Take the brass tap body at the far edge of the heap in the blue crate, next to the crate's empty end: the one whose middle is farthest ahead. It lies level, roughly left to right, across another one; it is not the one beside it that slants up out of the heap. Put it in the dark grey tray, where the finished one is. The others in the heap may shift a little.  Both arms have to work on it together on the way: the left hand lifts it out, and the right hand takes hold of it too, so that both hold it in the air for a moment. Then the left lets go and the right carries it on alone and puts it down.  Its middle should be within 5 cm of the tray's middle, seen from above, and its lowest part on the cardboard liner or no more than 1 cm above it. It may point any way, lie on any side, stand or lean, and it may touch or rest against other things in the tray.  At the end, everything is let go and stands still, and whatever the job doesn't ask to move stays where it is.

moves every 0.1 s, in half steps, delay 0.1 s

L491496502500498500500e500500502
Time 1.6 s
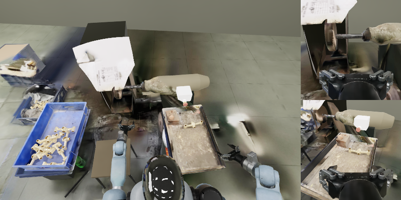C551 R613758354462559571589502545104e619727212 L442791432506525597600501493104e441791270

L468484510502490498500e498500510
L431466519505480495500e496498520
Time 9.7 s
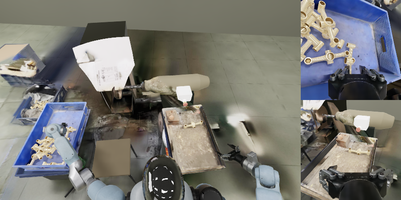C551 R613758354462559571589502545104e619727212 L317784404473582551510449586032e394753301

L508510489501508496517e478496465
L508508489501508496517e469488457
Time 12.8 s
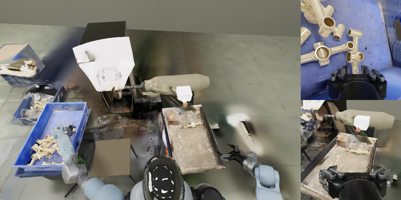C551 R613758354462559571589502545104e619727212 L318812415485584552514450585041e387739306

L503504505500500500460
L504500503500500500460e494494497
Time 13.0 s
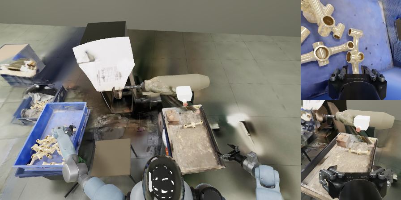C551 R613758354462559571589502545104e619727212 L318813415485584552514450585035e388738307

L504500503500500500472e494492497
L500502498498502502480
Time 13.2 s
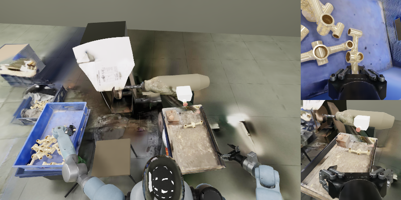C551 R613758354462559571589502545104e619727212 L319813416485584553514449585021e387738307

L500500500500500502480
L500502500500500500480
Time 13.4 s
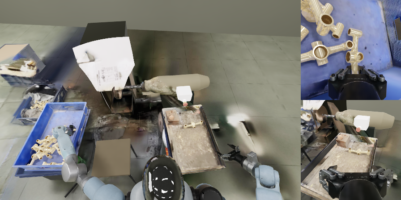C551 R613758354462559571589502545104e619727212 L319813416485584552514450585021e387738306

hold
hold
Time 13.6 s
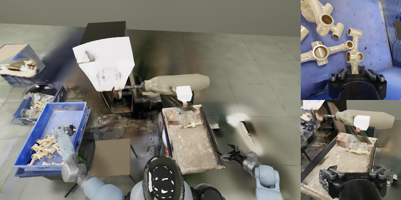C551 R613758354462559571589502545104e619727212 L319813416485584553514449585021e387738306

hold
hold
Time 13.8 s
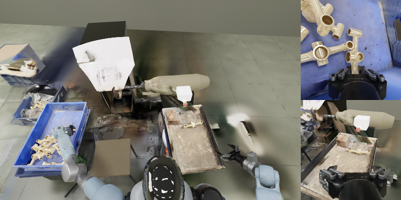C551 R613758354462559571589502545104e619727212 L318813416485584552514449585021e387738306

L502486500
L502472500
L499440506
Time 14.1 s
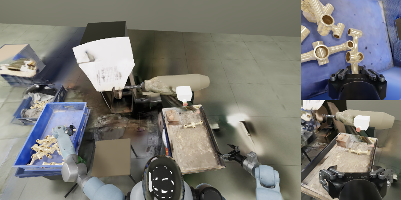C551 R613758354462559571589502545104e619727212 L319813415485585551514451586021e387737306

L492410511
L487380514
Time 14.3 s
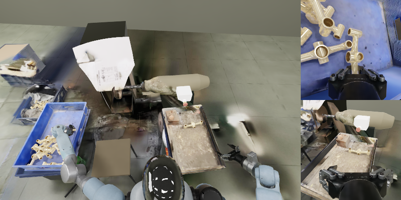C551 R613758354462559571589502545104e619727212 L319808414485586550514452587021e386737305

L484364511
L486354508506500501490
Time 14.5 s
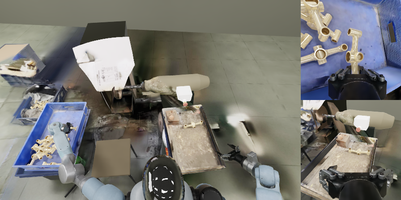C551 R613758354462559571589502545104e619727212 L318798414485586549514452587021e385734305

L489354504506500501490
L495406507508502502490e483468491
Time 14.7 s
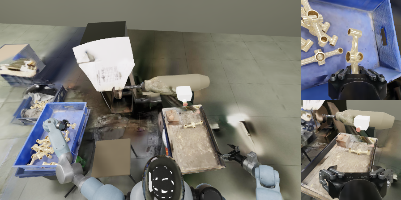C551 R613758354462559571589502545104e619727212 L317785413485586549514453587021e383730305

L498456510508502502490e488482490
L498492502
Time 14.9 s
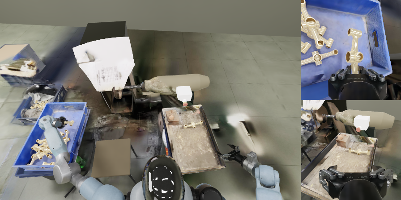C551 R613758354462559571589502545104e619727212 L316778414485584552514450586021e382728304

L499490504
L499486506
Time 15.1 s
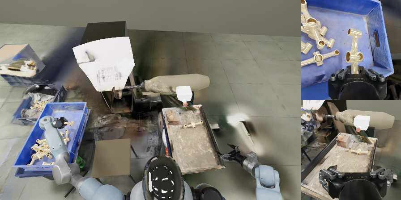C551 R613758354462559571589502545104e619727212 L316778414485585551515451586021e381727303

L499486506
L499486506
L499486506
L502484511e500498502
L510482520503504507490e501500504
